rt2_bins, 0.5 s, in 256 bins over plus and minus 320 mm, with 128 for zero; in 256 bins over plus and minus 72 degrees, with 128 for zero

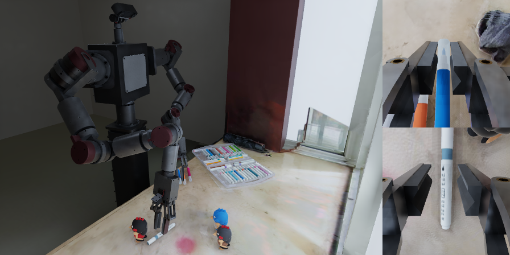R 391 -490 38, -7 -20 -98, -94 35 0, 27. L 332 -169 45, 33 -63 -71, -88 -47 0, 13. Camera 744 -1148 687, -32 88 -34, 94 34 0

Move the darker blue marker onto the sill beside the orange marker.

0 128 127 127 129 128 127 169 126 128 125 128 128 128 255
